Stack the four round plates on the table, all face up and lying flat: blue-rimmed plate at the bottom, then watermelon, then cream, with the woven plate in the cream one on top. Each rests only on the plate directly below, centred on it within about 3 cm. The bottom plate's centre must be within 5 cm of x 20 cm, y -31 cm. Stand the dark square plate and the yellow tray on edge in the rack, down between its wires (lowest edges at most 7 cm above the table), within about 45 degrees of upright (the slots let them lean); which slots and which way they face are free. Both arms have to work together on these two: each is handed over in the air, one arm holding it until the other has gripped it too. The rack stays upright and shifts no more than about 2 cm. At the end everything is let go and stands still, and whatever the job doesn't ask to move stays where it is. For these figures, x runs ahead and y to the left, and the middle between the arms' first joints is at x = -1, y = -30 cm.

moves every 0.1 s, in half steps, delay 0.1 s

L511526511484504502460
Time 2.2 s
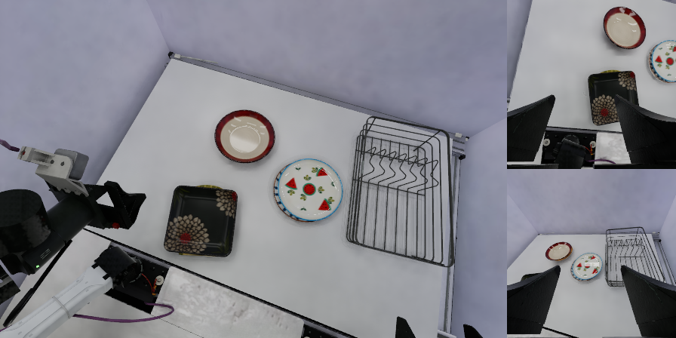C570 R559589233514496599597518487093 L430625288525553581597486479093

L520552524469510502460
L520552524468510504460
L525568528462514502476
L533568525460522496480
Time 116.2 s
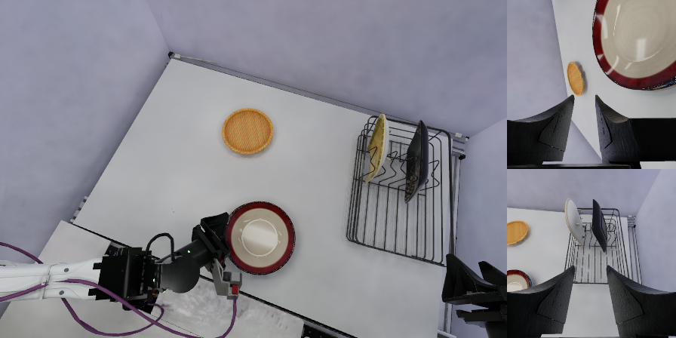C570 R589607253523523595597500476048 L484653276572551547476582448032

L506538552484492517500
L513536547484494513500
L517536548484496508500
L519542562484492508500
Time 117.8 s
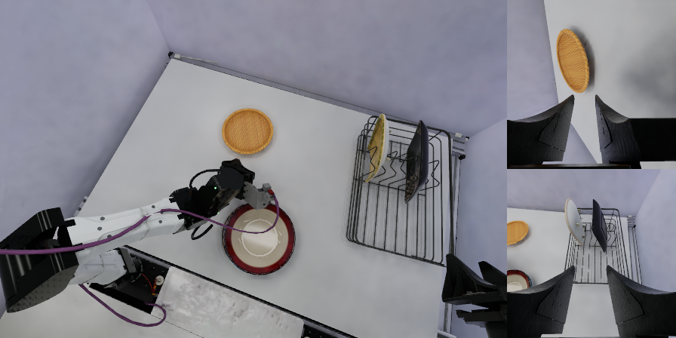C570 R589607253523523595597500476048 L489669320549558566492578438032

L505538528488496503500
L500538522487496505500
L499536517487496505500
L499534513487498505500
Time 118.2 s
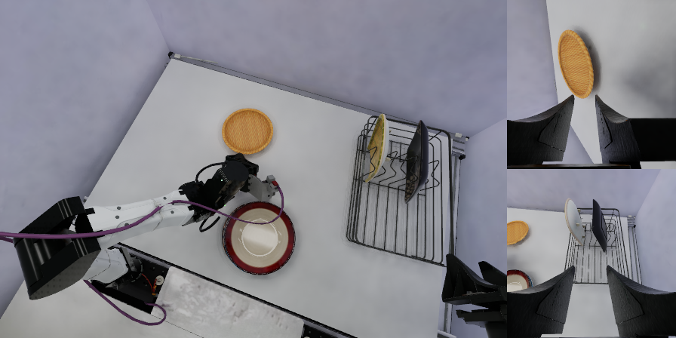C570 R589607253523523595597500476048 L491671325547556568494579438032

L497532512487498505500
L495534511487496505500
L495534511486496507500
L495534507486498507500
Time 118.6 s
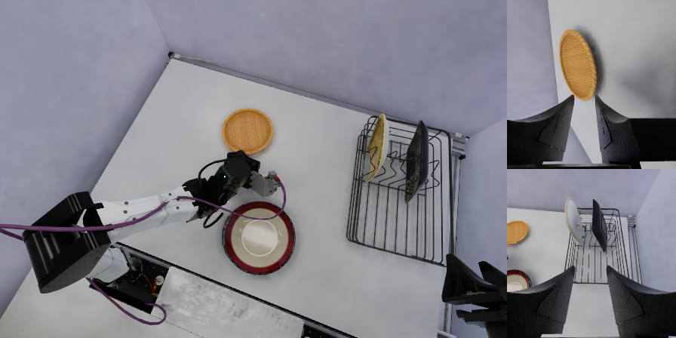C570 R589607253523523595597500476048 L492672328546556569496579439032

L493532501484500506500
L491530496484500506500
L492530494484500506500
L492530492484502506500
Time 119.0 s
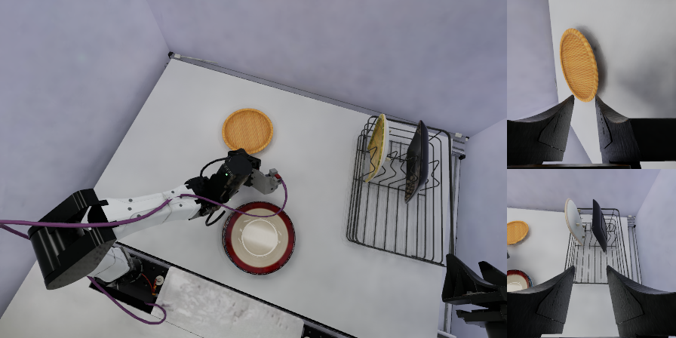C570 R589607253523523595597500476048 L492672329545555570497580440032

L492532492484502506500
L492532492484502506500
L493532491484502506500
L493532491484502506500
L491534490484502508500
L491534490484502508500
L491534490484502508500
L491534490484502508500
L491534490484502508500
L491534490484502508500
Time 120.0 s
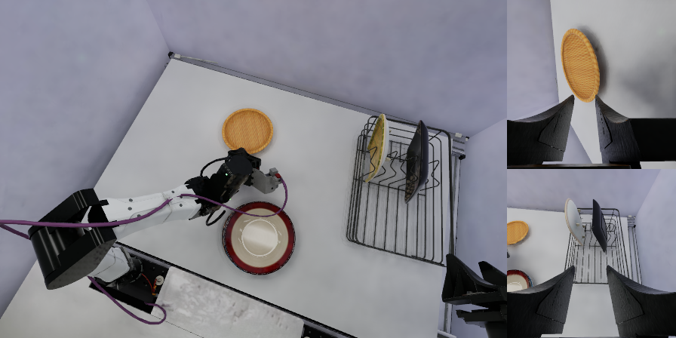C570 R589607253523523595597500476048 L492672330545555571497580440032

L490532487484502508500
L490528487486502507500
L493522486489502506500
L494520489489502506500
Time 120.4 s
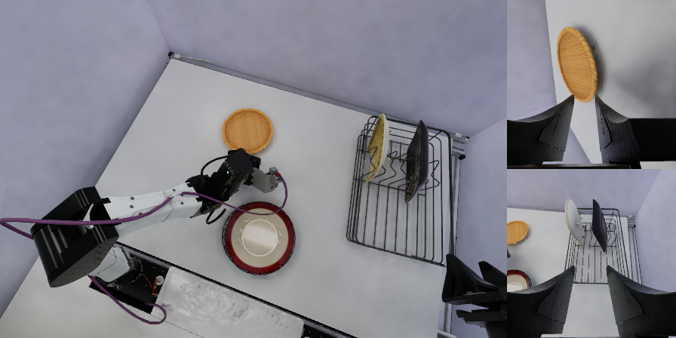C570 R589607253523523595597500476048 L492673330544557570497578438032

L494520489489502506500
L494520489491502507500
L492520488491502507500
L492520488491502507500
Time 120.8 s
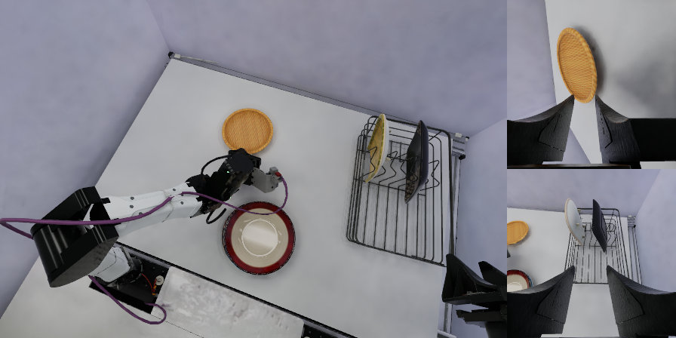C570 R589607253523523595597500476048 L492673330544557569497578438032

L492520488491502507500
L490520487491502507500
L492520488491502507500
L500530500491502507500
L507538509491502507500
L508540512491502507500
L505538513491502505500
L506526511495502502500
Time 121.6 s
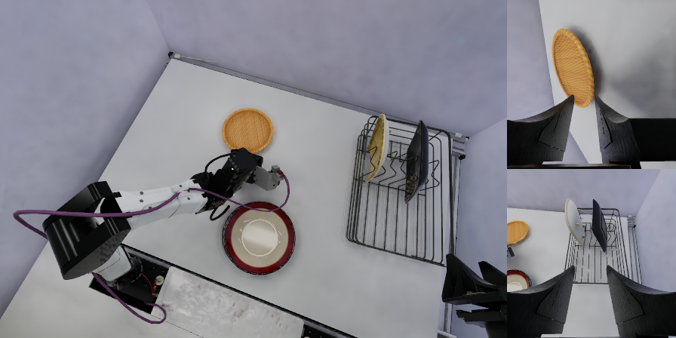C570 R589607253523523595597500476048 L493677332542559568496577436032

L510518513
L509514510
L508516508
L505516509497504501500
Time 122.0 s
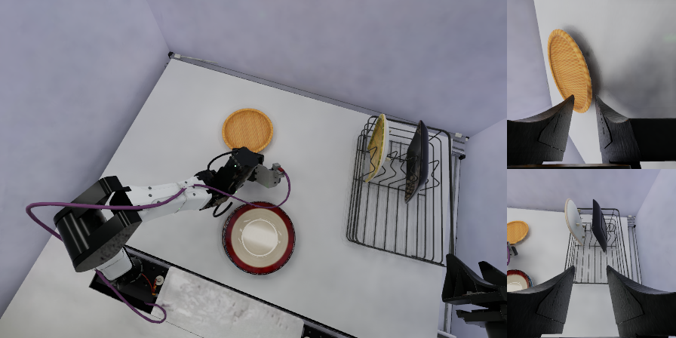C570 R589607253523523595597500476048 L494680334542560568497576435032

L504516510497506503500
L502516510497506503500
L502512505497506503500
L503510499497506503500
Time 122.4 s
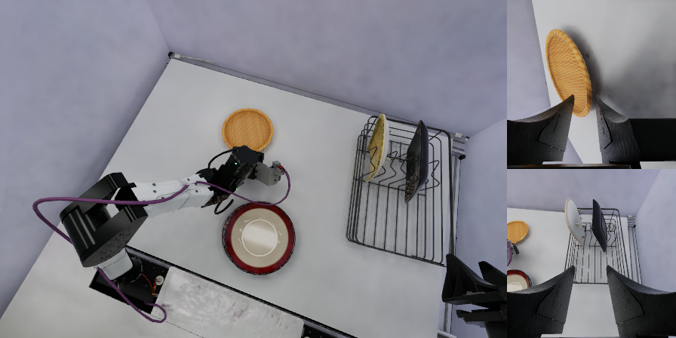C570 R589607253523523595597500476048 L494682336542560568497576435032

L504508495497506503500
L504506495497506503500
L504506495497506503500
L504506495497506503500
L502508494498506504500
L502508496498504504500
L502508496498504504500
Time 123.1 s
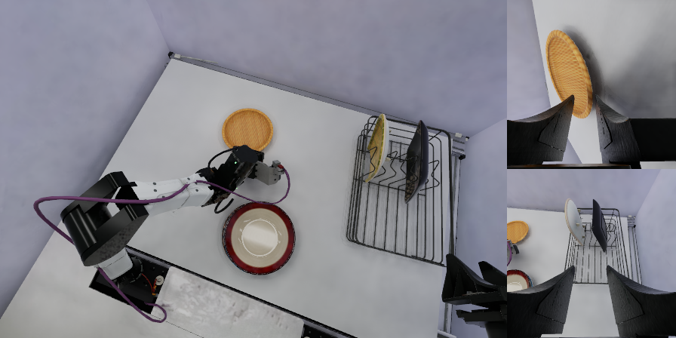C570 R589607253523523595597500476048 L495681337543560568497576435032

L500510494496504505500
L500510494496504505500
L500508494496504505500
L499510493496504505500
L499510493496504505500
L499510493496504505500
L499510493496504505500
L499510493496504505500
L499510493496504505500
L499510493496504505500
L499510493496504505500
L496510494496502505500
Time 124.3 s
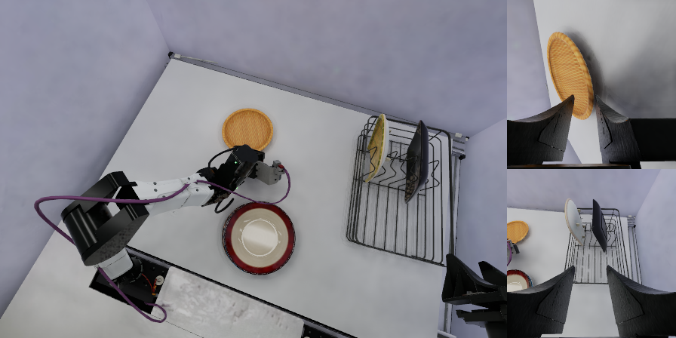C570 R589607253523523595597500476048 L495681337543559568497576435032

L496508494
L497506497
L497506497
L497504497
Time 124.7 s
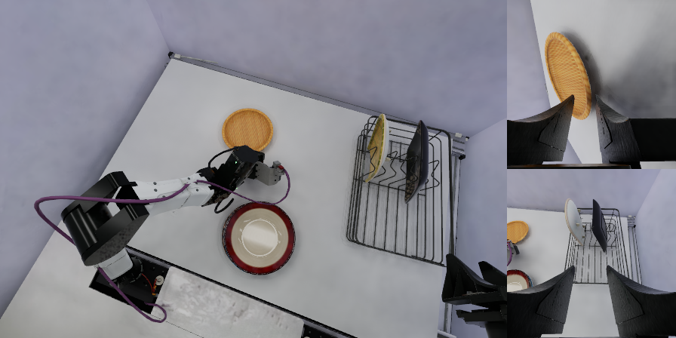C570 R589607253523523595597500476048 L495682336543560567496576435032

L497504497499502502468
L497504497499502502468
L497504497499500502480
L496504498499500502491
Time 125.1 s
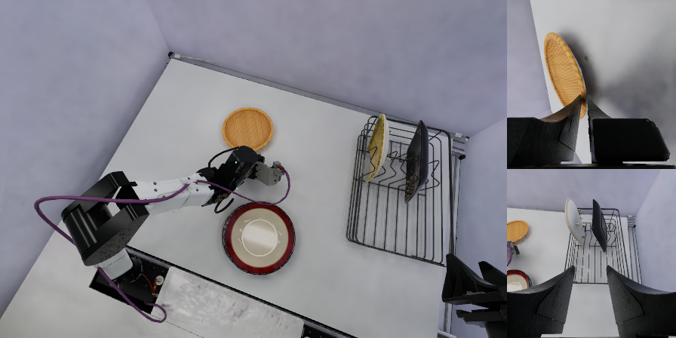C570 R589607253523523595597500476048 L495682336544560567495575435009

L496504498499500502491
L496504498499500502491
L496504498
L496504498
L496504498
L496504498
L498476490
L498448484
L500428459497496501491
L503410436496492500491
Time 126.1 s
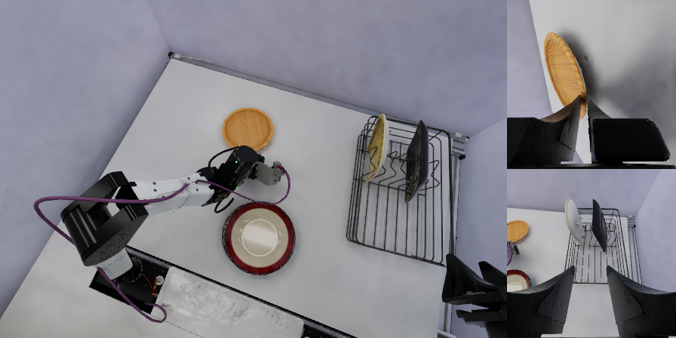C570 R589607253523523595597500476048 L495682336543562566494575434009

L510410415497488497491
L515414409500484494491
L509426417501482492491
L497438420503478493491
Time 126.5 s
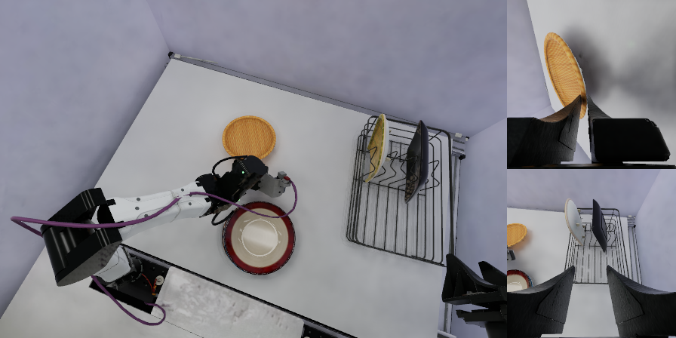C570 R589607253523523595597500476048 L497675323541566563491571430009

L494440422505476493491
L493438423506476492491
L496436418508478490491
L496436418509480489491
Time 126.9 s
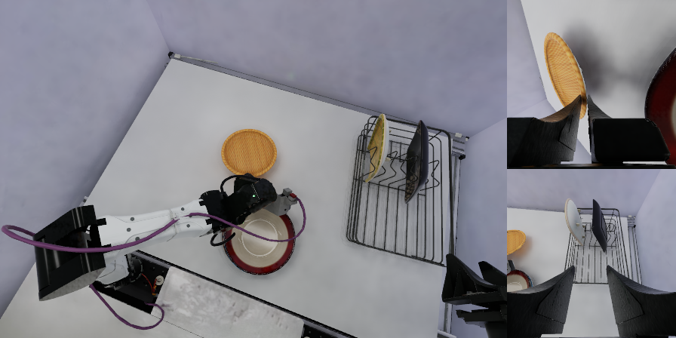C570 R589607253523523595597500476048 L498673309536569563493570428009

L495434424511480489491
L496436422511482489491
L496436422512482488491
L493440423514484488491
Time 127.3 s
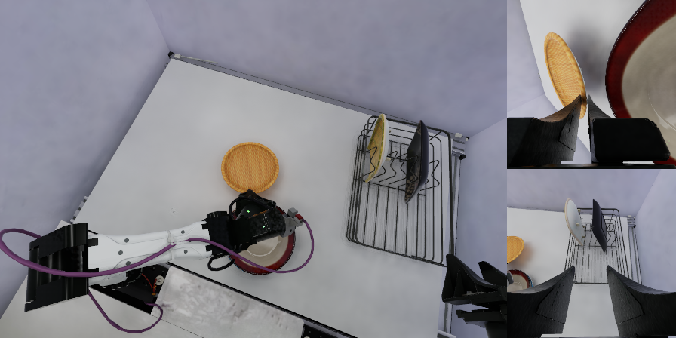C570 R589607253523523595597500476048 L499670296535568564495570429009

L492442421514486488491
L494444422514488488491
L495444424514488488491
L495448424514490488491
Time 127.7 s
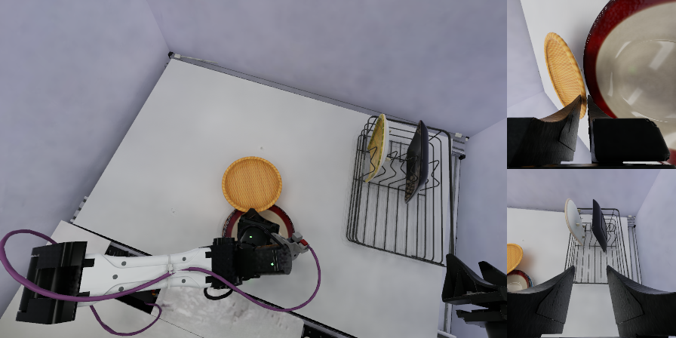C570 R589607253523523595597500476048 L501667282535567565495571430009

L493454423513492490491
L492464425514494493491
L491472424513496495491
L491480424513496495491
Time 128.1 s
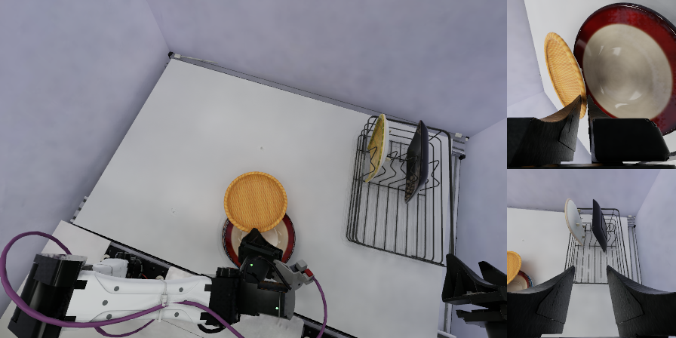C570 R589607253523523595597500476048 L502663267539565565496572430009

L489486433514496497491
L488486456514494497491
L488484467514494497491
L487482475514494497491
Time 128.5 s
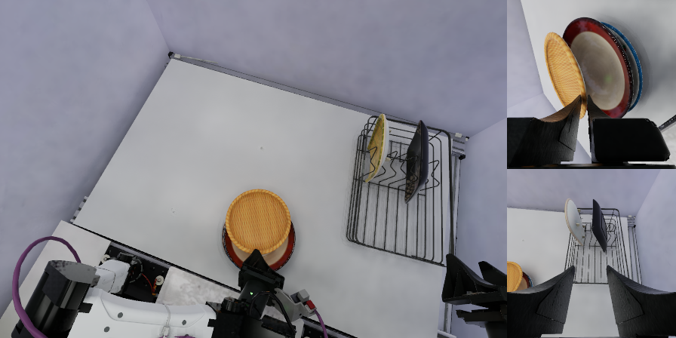C570 R589607253523523595597500476048 L503664255541565564494572431009

L489480476515496495491
L490482476515498495491
L491482481514498497491
L492480488514496497491
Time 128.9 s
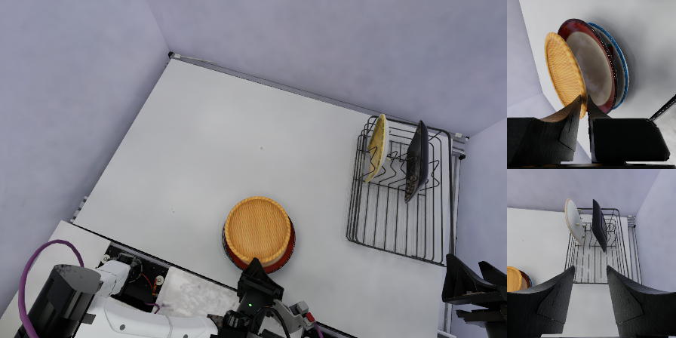C570 R589607253523523595597500476048 L502665250542565563493572431009

L493478491513496495491
L493478491515496495491
L491480490515498495491
L492480492514498497491
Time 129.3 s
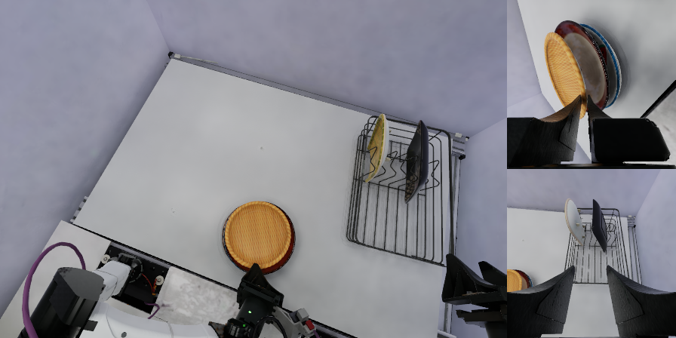C570 R589607253523523595597500476048 L503665247542565563493572431009

L494480500514498497491
L493476506514496497491
L494476508515496495491
L493476510515496495491
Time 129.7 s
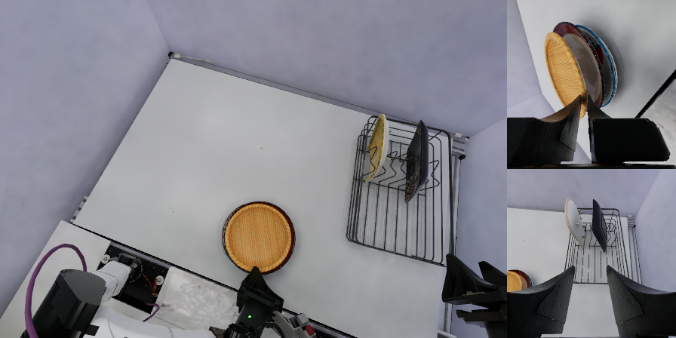C570 R589607253523523595597500476048 L503666245543565563492572431009

L493478510515496495491
L493478510515496495491
L493478510514496497491
L493478510514496497491
L493478510514496497491
L493478510515496495491
L494478508515496495491
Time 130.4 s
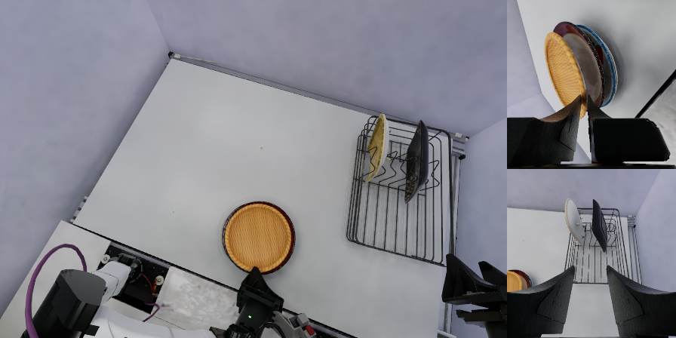C570 R589607253523523595597500476048 L502665245542565563493572431009

L494480508514498497491
L495482507512498497491
L495482507512498497491
L495482507512498498491
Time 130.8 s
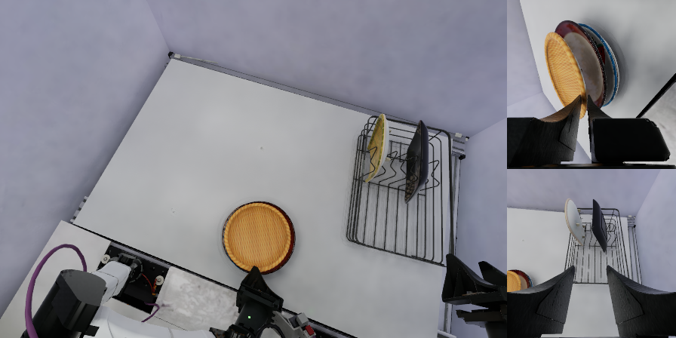C570 R589607253523523595597500476048 L502665245542564564493573432009

L495482507510498498491
L495482507510498498491
L497484507510498496491
L497484507510498496491
L497484507510498496491
L497484507510498496491
L497484507510498498491
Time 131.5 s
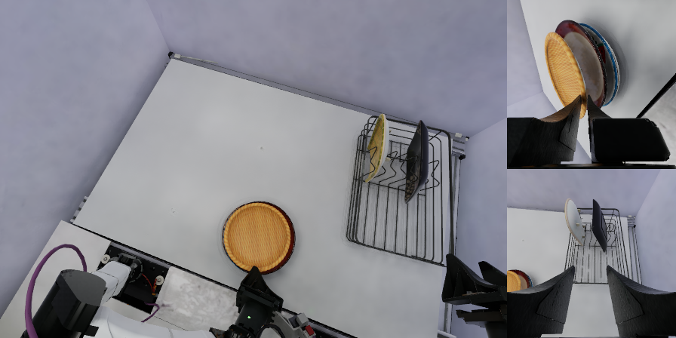C570 R589607253523523595597500476048 L502665245542564564493573432009

L496486505510498498491
L497488503507500499491
L497490503
L497492503
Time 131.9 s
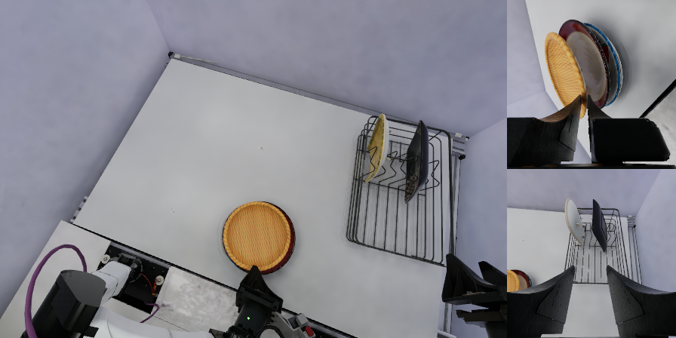C570 R589607253523523595597500476048 L502664246543562566494575434009

L497492503
L497492503
L505500509512500503491
L512508514521500507491
L512518514521500507491
L509522510516500504491
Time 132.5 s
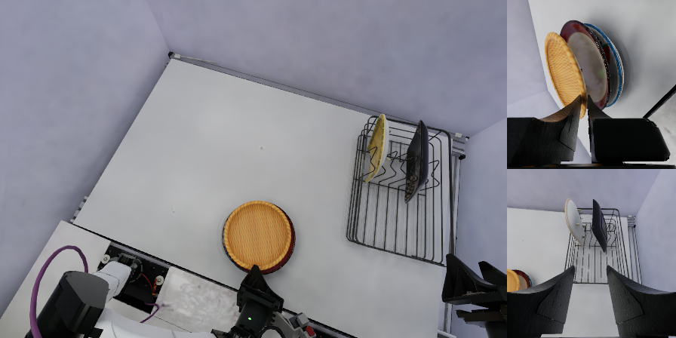C570 R589607253523523595597500476048 L503665247541560569494577437009

L503518508510502502491
L504506506507502499491
L500510506506502500491
L496516509506502502491
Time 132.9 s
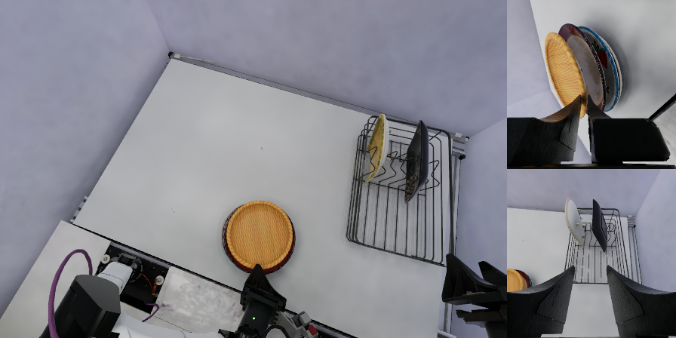C570 R589607253523523595597500476048 L504667247541558570494579439009

L494524508507502503491
L492528510507502505491
L490528509507502505491
L490520509507502505491
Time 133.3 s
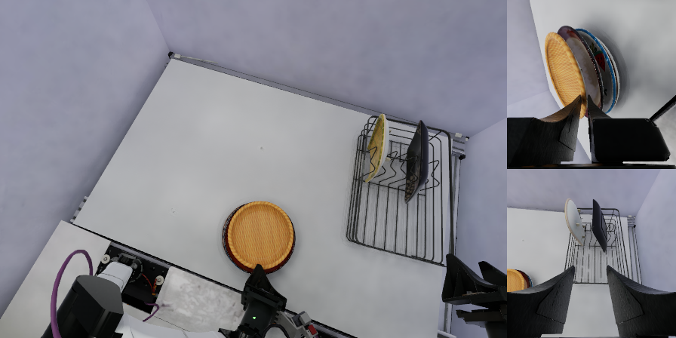C570 R589607253523523595597500476048 L505669247542558570494579439009

L492514510507500505491
L492510508507500505491
L492508510507500505491
L492506508507500505491
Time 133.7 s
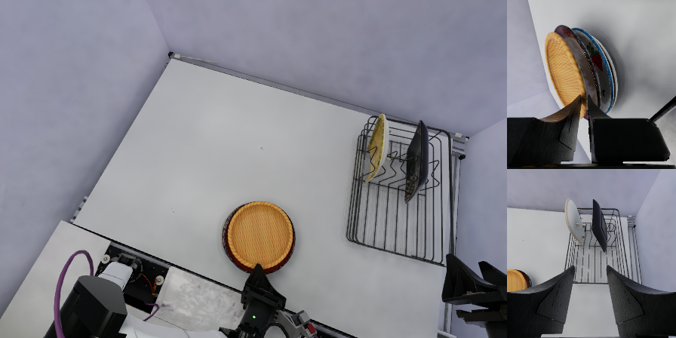C570 R589607253523523595597500476048 L504670247542558570493579439009

L492504508506500502491
L492504508506500502491
L492504508506500502491
L492504508506500502491
L492504508506500502491
L492504508506500502491
L493504506
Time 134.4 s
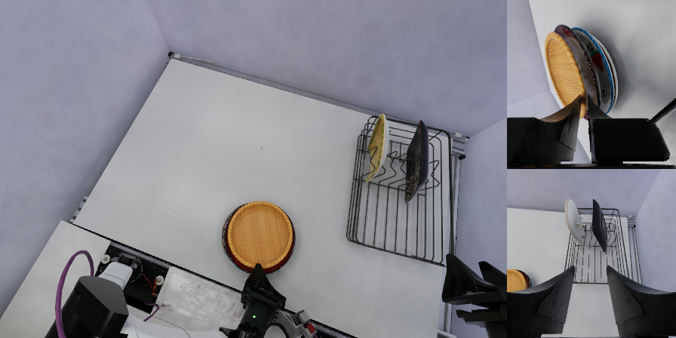C570 R589607253523523595597500476048 L504671247541557571493580440009

L496504505
L497502503
L497502503
L497502503
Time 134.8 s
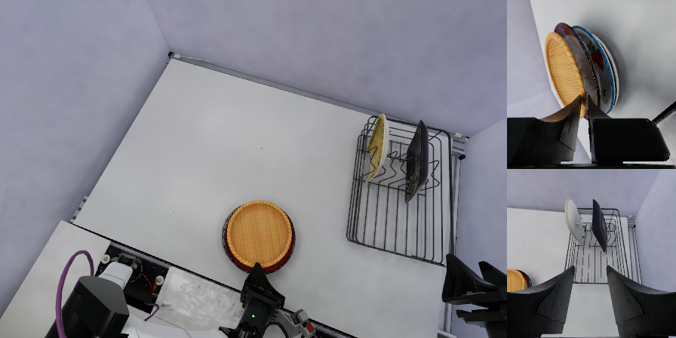C570 R589607253523523595597500476048 L504671247541556572493580441009

hold
hold
hold
hold
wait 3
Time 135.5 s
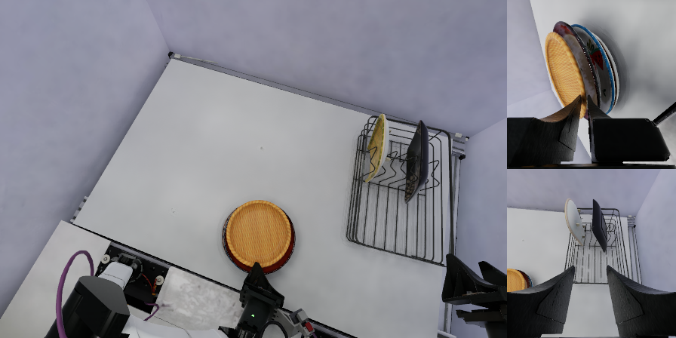C570 R589607253523523595597500476048 L503671248541556572493581441009

hold
L500500500496500500516
L501500498491500501516
L499500497475500503515
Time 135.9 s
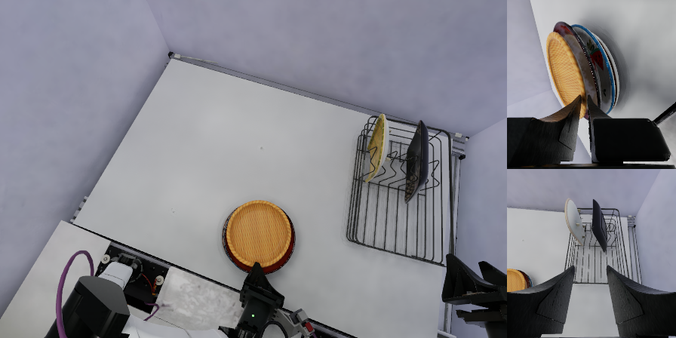C570 R589607253523523595597500476048 L503671248541556572492581442016

L500502494457500504500
L499502491442500504500
L500498489432500502500
L501492481430502501500
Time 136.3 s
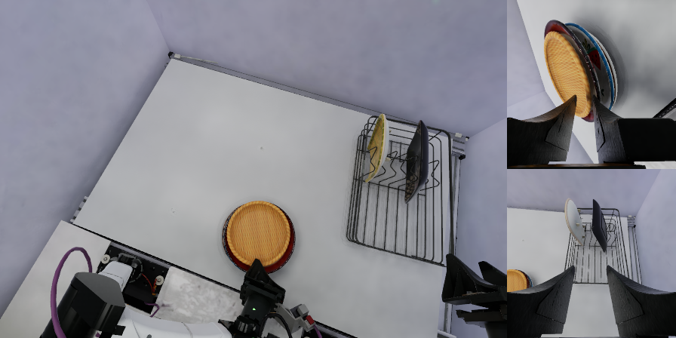C570 R589607253523523595597500476048 L503672249539565565491573432024

L500494474429504503500
L500478463442504504500
L500458454454506502500
L502416449465506500500
